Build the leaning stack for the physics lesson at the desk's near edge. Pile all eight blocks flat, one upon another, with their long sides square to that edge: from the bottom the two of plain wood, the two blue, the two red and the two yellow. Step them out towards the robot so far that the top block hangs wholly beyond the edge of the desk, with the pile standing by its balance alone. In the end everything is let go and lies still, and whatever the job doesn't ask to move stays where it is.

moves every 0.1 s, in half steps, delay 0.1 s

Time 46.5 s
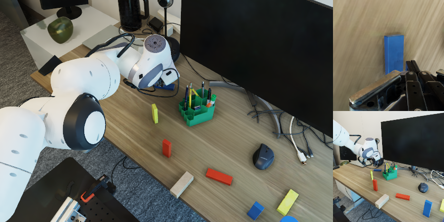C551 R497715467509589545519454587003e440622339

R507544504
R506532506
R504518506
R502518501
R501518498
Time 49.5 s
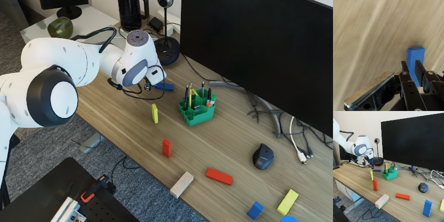C551 R486707456512596527520471594009e429605340

R522524503473506491540
R520540502482504492540
R515546505488502492540
R513540504493502496540
R511528504495502496537
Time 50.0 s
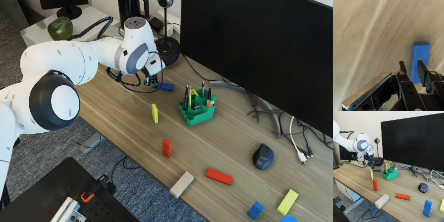C551 R487711456516597517521480596033e429611341

R512516502497502497527
R513508500497500497517
R511506497497500497508
R509506497
R510506495
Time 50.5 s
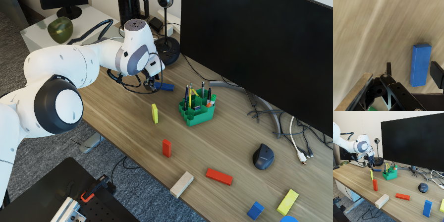C551 R488712457516597517521480596061e430615342

R508508496
R507506498
R503504499
hold
hold
